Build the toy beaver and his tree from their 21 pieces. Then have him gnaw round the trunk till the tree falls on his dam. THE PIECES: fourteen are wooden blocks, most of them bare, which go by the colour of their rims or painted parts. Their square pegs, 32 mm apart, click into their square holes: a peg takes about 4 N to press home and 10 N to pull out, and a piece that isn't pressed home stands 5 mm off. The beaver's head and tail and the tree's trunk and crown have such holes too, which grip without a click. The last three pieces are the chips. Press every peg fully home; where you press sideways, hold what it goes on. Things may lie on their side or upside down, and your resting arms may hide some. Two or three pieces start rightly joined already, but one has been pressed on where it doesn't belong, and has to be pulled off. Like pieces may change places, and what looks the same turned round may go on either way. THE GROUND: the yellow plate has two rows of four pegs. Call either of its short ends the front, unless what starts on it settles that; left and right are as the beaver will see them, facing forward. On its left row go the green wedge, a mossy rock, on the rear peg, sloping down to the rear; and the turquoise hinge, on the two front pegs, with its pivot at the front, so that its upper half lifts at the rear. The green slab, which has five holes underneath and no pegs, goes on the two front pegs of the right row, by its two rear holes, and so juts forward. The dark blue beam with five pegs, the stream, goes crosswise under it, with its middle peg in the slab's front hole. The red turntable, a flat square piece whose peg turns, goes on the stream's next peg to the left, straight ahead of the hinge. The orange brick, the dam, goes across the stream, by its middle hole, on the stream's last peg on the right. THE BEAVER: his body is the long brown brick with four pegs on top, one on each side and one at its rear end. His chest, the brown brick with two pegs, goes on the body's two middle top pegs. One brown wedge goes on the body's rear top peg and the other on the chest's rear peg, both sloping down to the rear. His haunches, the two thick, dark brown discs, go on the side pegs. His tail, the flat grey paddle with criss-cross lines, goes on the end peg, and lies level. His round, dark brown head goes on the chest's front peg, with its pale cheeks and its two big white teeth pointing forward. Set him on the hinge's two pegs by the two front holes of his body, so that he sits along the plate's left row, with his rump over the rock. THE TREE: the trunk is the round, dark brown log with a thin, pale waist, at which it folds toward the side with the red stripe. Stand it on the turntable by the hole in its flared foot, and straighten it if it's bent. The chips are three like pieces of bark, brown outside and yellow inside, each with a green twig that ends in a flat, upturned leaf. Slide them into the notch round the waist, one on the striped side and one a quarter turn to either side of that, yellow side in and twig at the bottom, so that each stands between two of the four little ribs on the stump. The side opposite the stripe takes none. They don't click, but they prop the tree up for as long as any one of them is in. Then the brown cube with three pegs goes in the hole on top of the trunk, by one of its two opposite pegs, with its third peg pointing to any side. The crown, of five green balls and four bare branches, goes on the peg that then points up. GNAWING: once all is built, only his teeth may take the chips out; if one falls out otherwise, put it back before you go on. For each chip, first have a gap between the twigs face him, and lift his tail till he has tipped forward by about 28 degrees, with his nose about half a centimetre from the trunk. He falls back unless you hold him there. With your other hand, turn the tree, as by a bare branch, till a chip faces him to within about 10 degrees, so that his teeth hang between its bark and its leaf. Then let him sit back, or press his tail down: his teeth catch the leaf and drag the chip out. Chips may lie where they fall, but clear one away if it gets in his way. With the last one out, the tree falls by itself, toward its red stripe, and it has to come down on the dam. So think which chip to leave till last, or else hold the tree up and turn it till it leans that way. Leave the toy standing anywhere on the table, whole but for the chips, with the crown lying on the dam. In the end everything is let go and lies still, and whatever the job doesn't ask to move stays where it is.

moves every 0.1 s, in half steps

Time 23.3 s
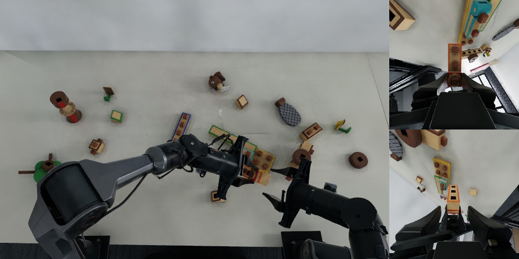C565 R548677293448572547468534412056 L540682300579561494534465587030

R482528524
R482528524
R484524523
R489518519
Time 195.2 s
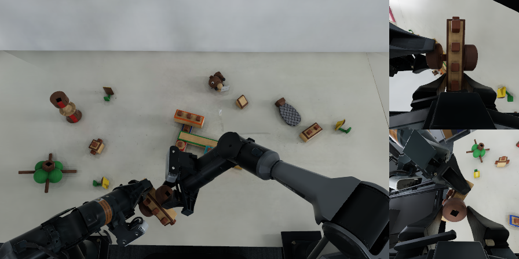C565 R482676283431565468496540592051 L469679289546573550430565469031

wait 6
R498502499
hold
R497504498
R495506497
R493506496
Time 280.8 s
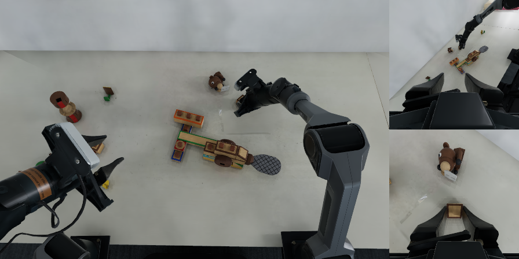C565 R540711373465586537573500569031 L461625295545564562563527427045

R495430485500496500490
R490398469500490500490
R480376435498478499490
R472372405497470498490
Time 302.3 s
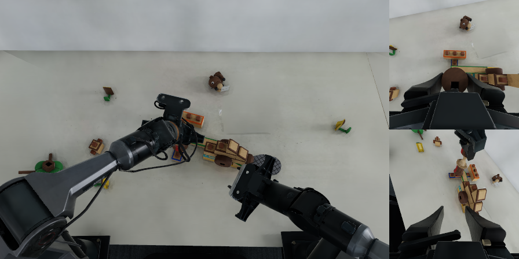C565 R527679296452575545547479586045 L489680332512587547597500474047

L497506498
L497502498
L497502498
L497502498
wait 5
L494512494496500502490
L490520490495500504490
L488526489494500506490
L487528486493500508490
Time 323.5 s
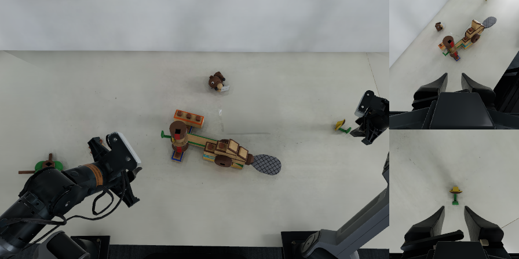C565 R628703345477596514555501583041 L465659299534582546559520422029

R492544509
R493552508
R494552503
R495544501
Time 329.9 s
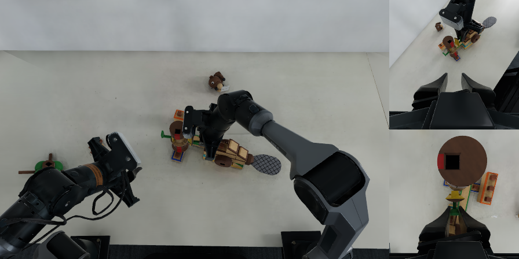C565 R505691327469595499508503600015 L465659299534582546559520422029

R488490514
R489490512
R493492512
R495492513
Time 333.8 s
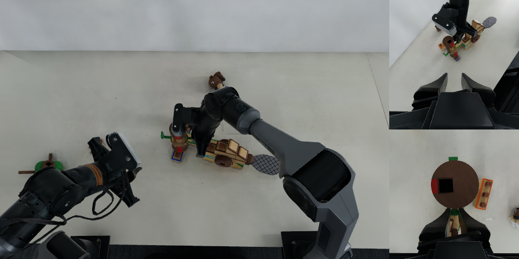C565 R500690329474596503508500600016 L465659299534582546559520422032

R501500498500500500515 L473532510494506522511
R507484500500500500512 L447564516487516543505
R514468504 L426590517478522561500
R524434502503504502500 L396618509465534577500
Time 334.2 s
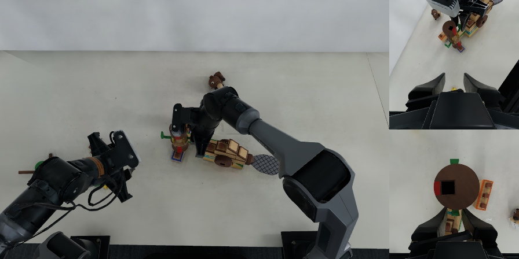C565 R499689329474596502508500600029 L457668302519590540547527416039

R532402500507506504500 L374630502455542582500
R551368495516514509500 L366630485444548576500
R563350490524522511500 L366624472440548569500
R580346477527528513500 L387606467446540550500
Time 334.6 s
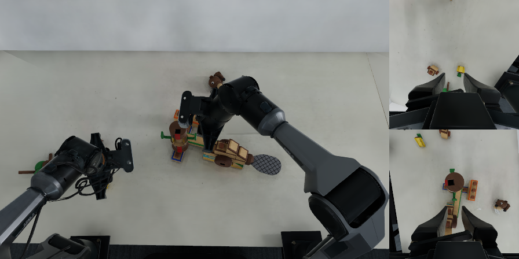C565 R505668327468594513515492599029 L436688302486598512515514402039

R590356464526532515500 L408592468454530536500
R600368451525536517500 L440572477472518521500
R604378444526538519500 L466556487485510510500
R610388434526540522500 L483534493494506506500
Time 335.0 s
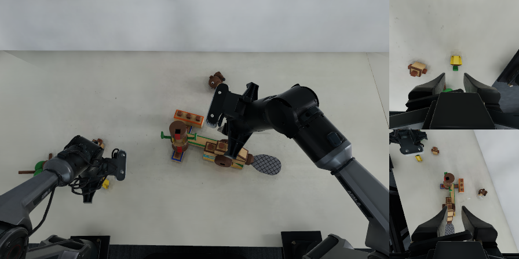C565 R519644319462586533535480592029 L427699299476597500505502400039

R614398427529540526500 L492518493495502504500
R611416423529538526500 L495510493
R607430426528538528500 L493508492494500503500
R590448439524532526500 L493506492
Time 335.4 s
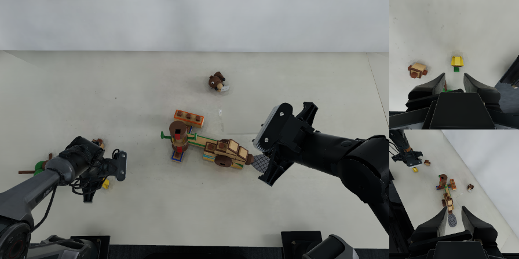C565 R535630305458574553555475579029 L427700300476597501504502400039

R577462450522528522500 L494506490
R557476466516522516500 L495504493
R543486477514518512500 L497504494
R527492490509512508500 L497502494
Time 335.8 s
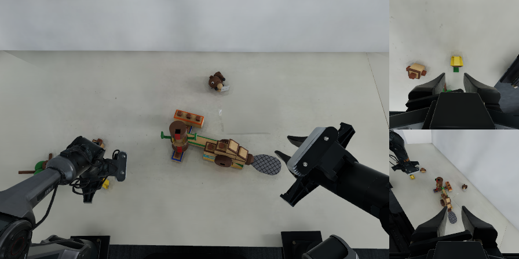C565 R544625298457565563565475571029 L426701299475597500503501400039

R516496500507508504500 L499500495
R510498506504504500500 L499500495
R510500506
R509500505
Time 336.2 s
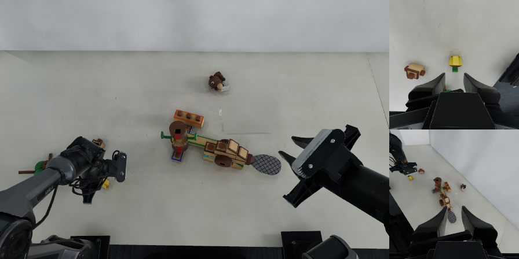C565 R545625298458564564567474570029 L426701299475597499503500400039

R505500503
R503498502
R503498502
hold
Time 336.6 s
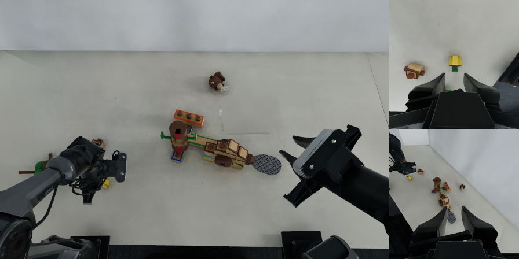C565 R545625298458563565567473569029 L426701298475597499504500400039

hold
hold
hold
L497510498
L493522496
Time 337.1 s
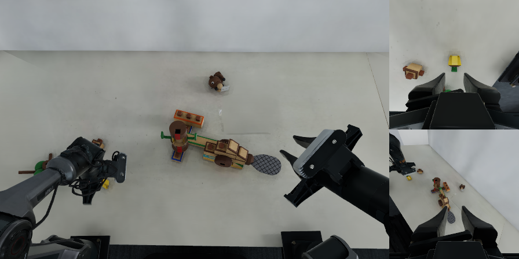C565 R546625298458563565567473569029 L426702298474597498504499400039

L491534499
L491540504
L494540510
L494536510
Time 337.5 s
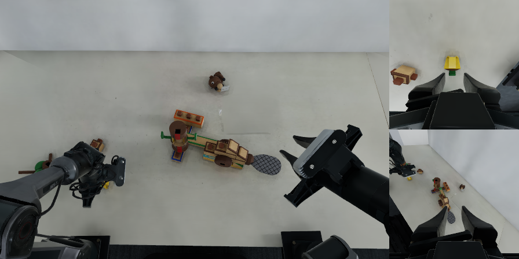C565 R546625298458563565567473569029 L424707297474596497504498400039

L497528510
L498522508
L500514507
L502510508
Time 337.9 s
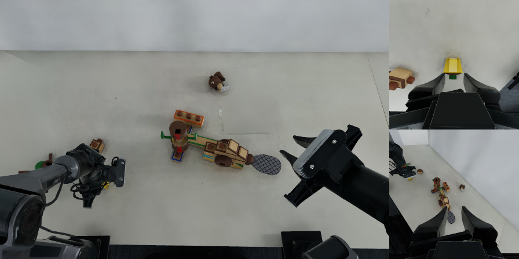C565 R546625298458563565567473569029 L423711297474597498503499400039

L503506506
L503504506
L501502505
L501502505
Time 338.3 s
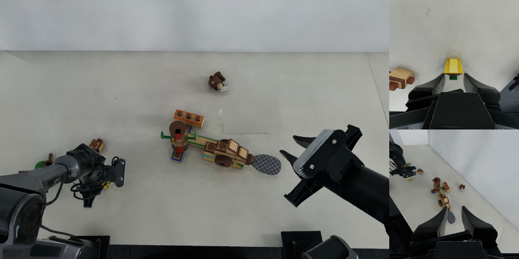C565 R546625298458563565567473569029 L423711297474597498504499400039

L502502504
L502502504
hold
L500500500500502500461
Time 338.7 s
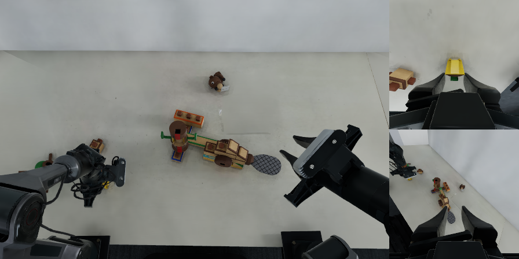C565 R546625298458563565567473569029 L423711298475597499503500400032

L500500500500502500461
L500500500500502500476
L500500500500502500486
L500500500500500500486
L500500500500500500486
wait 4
L500480500
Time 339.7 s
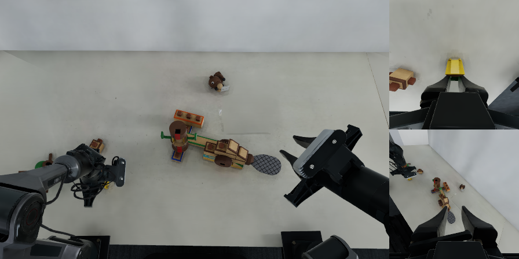C565 R546625298458563565567473569029 L423711298475597499503500400015

L499460502
L513440498502478497490
L529428498505456491490
L548438500510422487490
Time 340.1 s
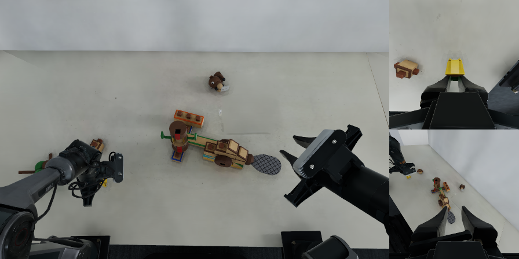C565 R546625298458563565567473569029 L425703297476597497516501401015

L563454499509400484490
L572468500508386486490
L578474501505380487490
L579480499500378488490
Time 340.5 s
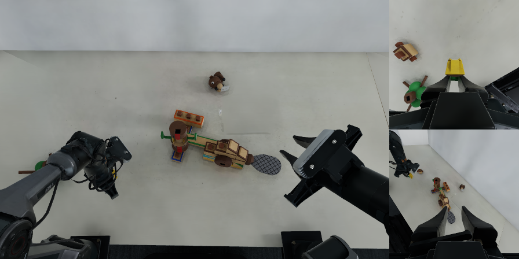C565 R546625298458563565567473569029 L435699297487599490570502429015

L582486499496378491490
L583494497491380492490
L584496498487380495490
L583506500485384498490
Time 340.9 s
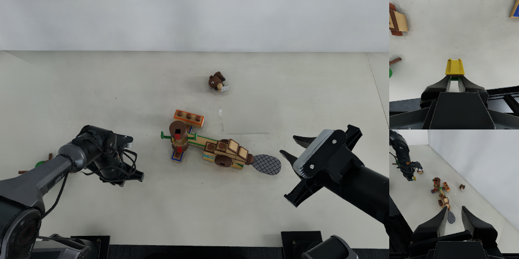C565 R546625298458563565567473569029 L448699296499598482599499487015

L582512501482388499490
L565538503486416501490
L549560507491442499490
L531560511497470498490
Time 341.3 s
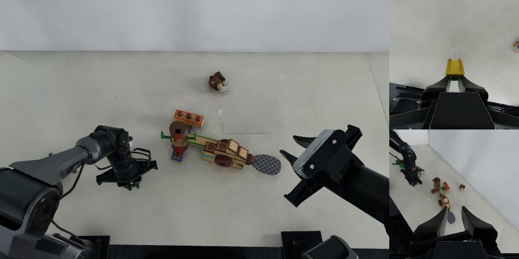C565 R546625298458563565567473569029 L456705296506596474596502529015

L517552510501484498490
L510528503501494498490
L507512500
L507502500
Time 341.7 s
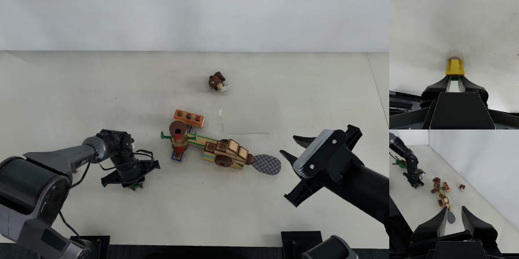C565 R546625298458563565567473569029 L457711297508597476594501535015

L507500500
L507500500
L507500500
L505500499
L504500500
L503502499
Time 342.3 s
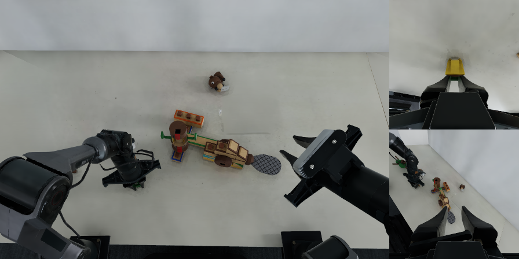C565 R546625298458563565567473569029 L458711297509597476594500535015

hold
L500500500500500500525
L500500500498500499525
L500500500498500499519
hold
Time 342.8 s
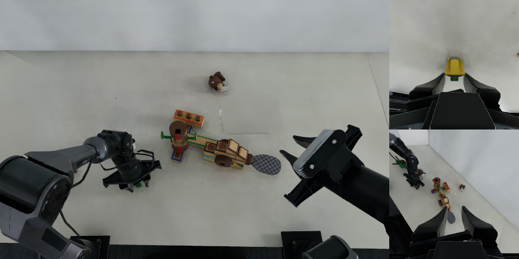C565 R546625298458563565567473569029 L458711297509597475593500536039

hold
hold
hold
L497482505
L494464510
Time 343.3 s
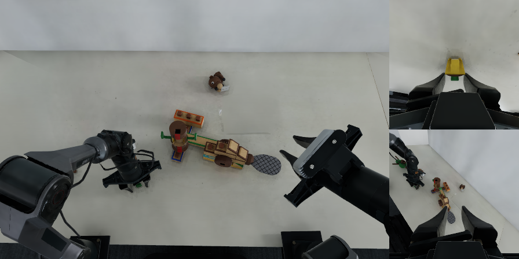C565 R546625298458563565567473569029 L458711297509596474594500535039

L491432511504500505500
L490406513510502510500
L488412493529500526500
L490428473545500538500
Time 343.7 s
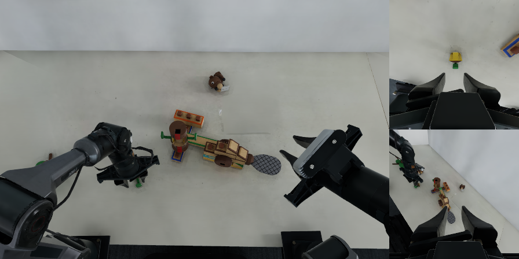C565 R546625298458563565567473569029 L458698297502599483594504534039

L498460471559498534500
L500486479565496524500
L509516501558498508500
L517532514549500496500
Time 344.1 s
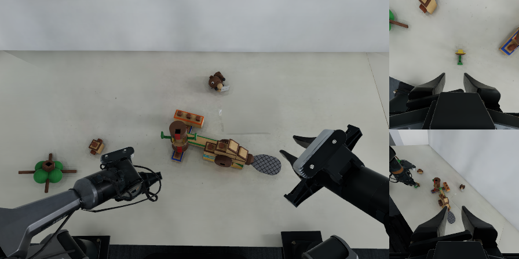C565 R546625298458563565567473569029 L457697292487598513593508536039

L514536520530500492500
L510532519516500493500
L505520515507500495500
L502510508
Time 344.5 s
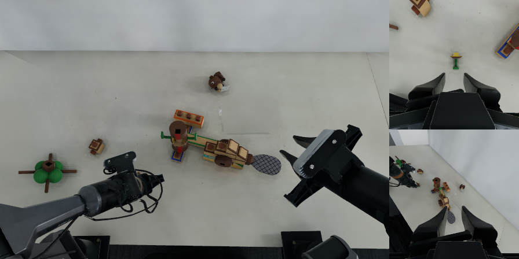C565 R546625298458563565567473569029 L458702294490597522594502535039

L501504505
L500502504
L498502503
L498502503
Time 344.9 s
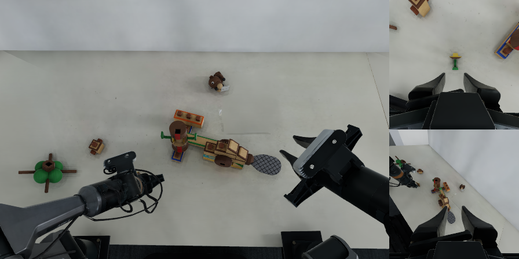C565 R546625298458563565567473569029 L458702295491597523594501535039

hold
hold
hold
hold
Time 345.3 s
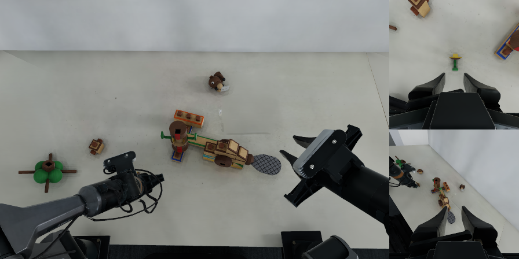C565 R546625298458563565567473569029 L458702295491597524594501535039

hold
L500510504
L501522510501498498500
L500532512
L500536512
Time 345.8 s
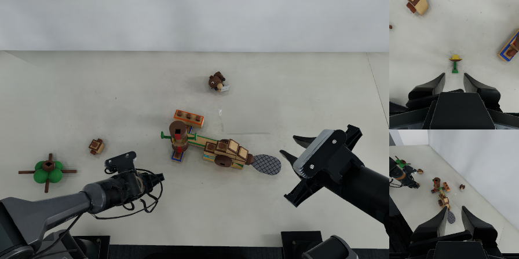C565 R546625298458563565567473569029 L458706296491597523593500536039

L498534511
L498532511
L499526509
L500520507
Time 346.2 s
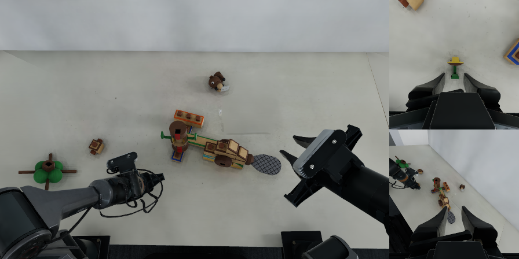C565 R546625298458563565567473569029 L458711298491597524593500536039

L501510503
L500504500
hold
hold
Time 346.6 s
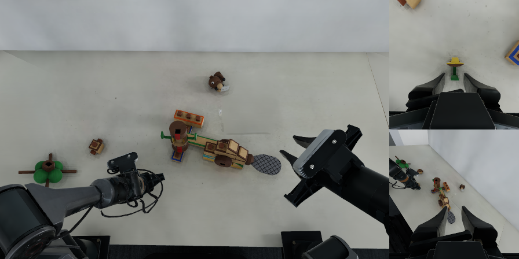C565 R546625298458563565567473569029 L458712298491597524593500536039

L500500500499500502461
L500500500499500502461
L500500500500500500476
L503498502500500500486
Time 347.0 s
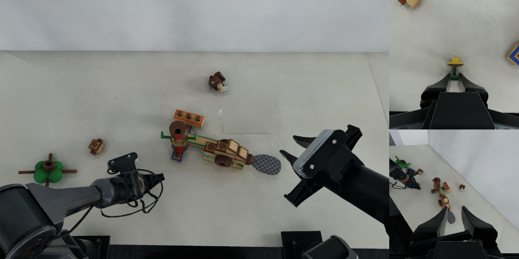C565 R546625298458563565567473569029 L458712298491597524593500536015

L503498502500500500486
L502498501500500500486
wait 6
L499484502
L497468501
L515440502502508501490
L532420505502518501490
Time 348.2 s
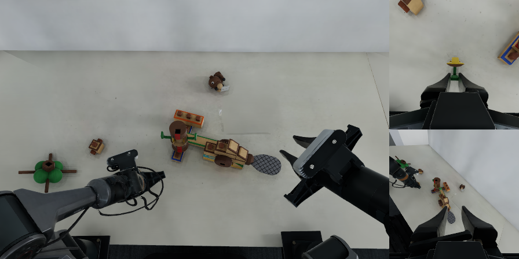C565 R546625298458563565567473569029 L459706299492597525594499534015

L570408515504536500490
L600406523506550501490
L614416526508556502490
L616426527511556504490
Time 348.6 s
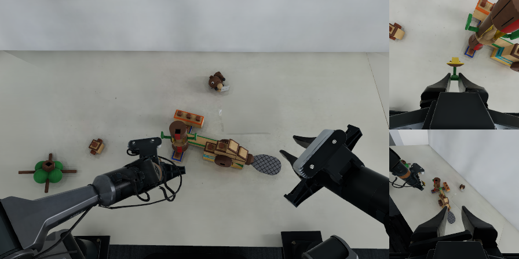C565 R546625298458563565567473569029 L476691304500595530600497509015

L588460535509542505490
L563486543506530506490
L532506541504516505490
L511512537502508504490
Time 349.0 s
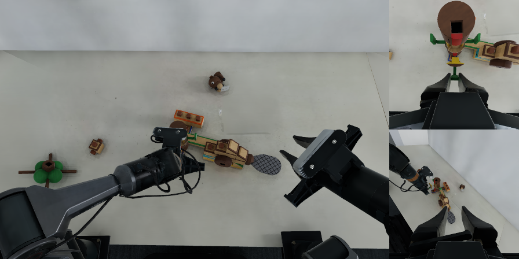C565 R546625298458563565567473569029 L487689309503595532600499493015

L501508526
L502502520
L504498516
L505498515
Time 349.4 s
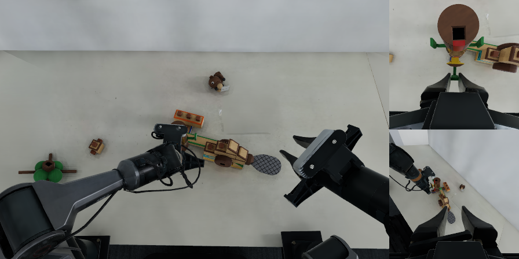C565 R546625298458563565567473569029 L486690312501595532600501492015

L505496515
L506496513
L506496510
L503498506
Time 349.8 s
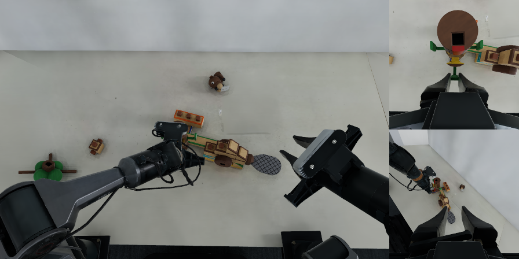C565 R546625298458563565567473569029 L486690313501595532600502492015

L504498505
L504498505
L505498503
L503498502
hold
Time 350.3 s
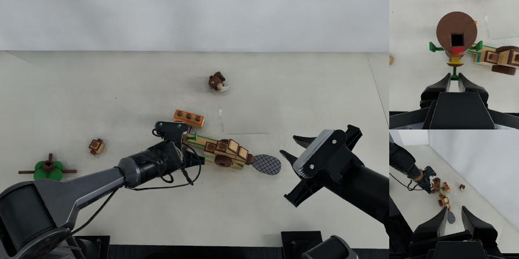C565 R546625298458563565567473569029 L487690314502595532600501492015

hold
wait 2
L504500500500498500490
L507500500498494499490
L506498501498492499490
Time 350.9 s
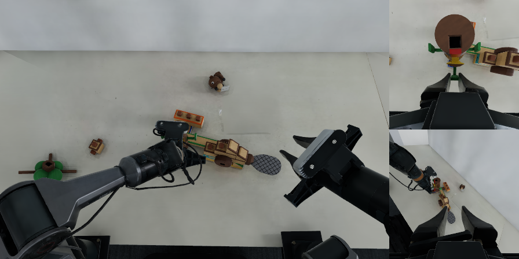C565 R546625298458563565567473569029 L488690314503594533600500492015

L504500500498490499490
L501502498497492501490
L498502496497492501490
L497502494
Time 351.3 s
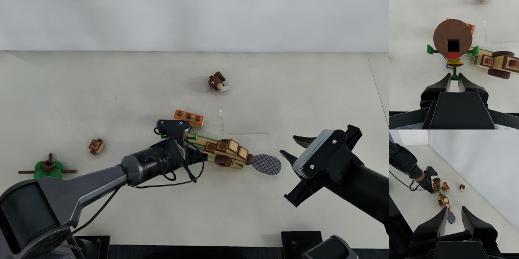C565 R546625298458563565567473569029 L489689315503594533600498495015

L497502494
L497502494
L498502496
hold
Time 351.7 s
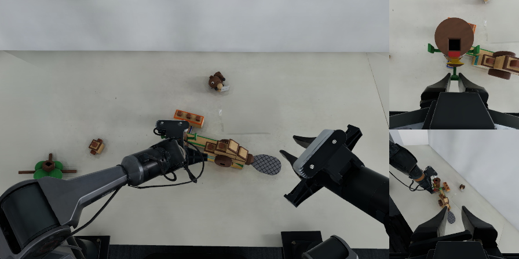C565 R546625298458563565567473569029 L488690315502594533600499497015

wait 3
L498500499
L497502498499498502490
L496502502
L494500506
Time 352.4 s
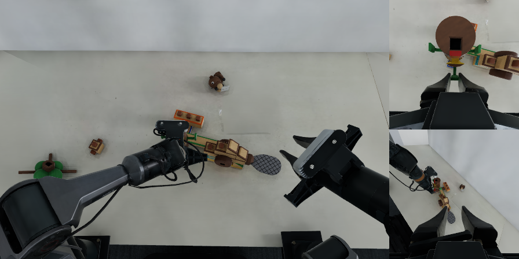C565 R546625298458563565567473569029 L488690315501595532600500498015

L497500510
L496500511497500501490
L497502510
L496504507
